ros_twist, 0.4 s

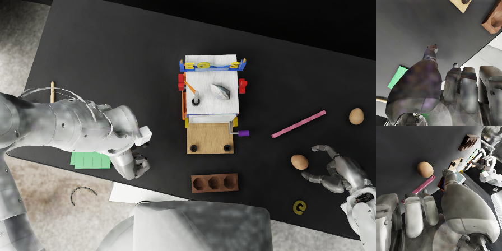R 358 -311 65, 2 61 -79, -96 24 16, 72, tips -57 -55 200, -55 -142 201, -24 -78 96, -5 -82 91, 16 -87 80. L 257 185 63, 20 -53 -82, -98 -8 -19, 70, tips -54 56 200, -53 138 200, -25 77 99, -5 79 94, 14 83 85. Camera 245 48 1012, 15 4 -99, 24 -97 0

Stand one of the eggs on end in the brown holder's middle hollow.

right_twist: {linear: {x: 0.000, y: 0.000, z: 0.000}, angular: {x: 0.00, y: 0.00, z: 0.00}}
right_gripper: {position: 0.074}
right_thumb: {thumb_x: 0.000, thumb_y: 0.000, thumb_z: 0.000}
right_index: {index_x: 0.000, index_y: 0.000, index_z: 0.000}
right_middle: {middle_x: 0.000, middle_y: 0.000, middle_z: 0.000}
right_ring: {ring_x: 0.000, ring_y: 0.000, ring_z: 0.000}
right_little: {little_x: 0.000, little_y: 0.000, little_z: 0.000}
left_twist: {linear: {x: 0.032, y: 0.362, z: 0.039}, angular: {x: 0.64, y: -0.22, z: -0.32}}
left_gripper: {position: 0.072}
left_thumb: {thumb_x: 0.000, thumb_y: 0.000, thumb_z: 0.000}
left_index: {index_x: 0.000, index_y: 0.000, index_z: 0.000}
left_middle: {middle_x: 0.000, middle_y: 0.000, middle_z: 0.000}
left_ring: {ring_x: 0.000, ring_y: 0.000, ring_z: 0.000}
left_little: {little_x: 0.000, little_y: 0.000, little_z: 0.000}
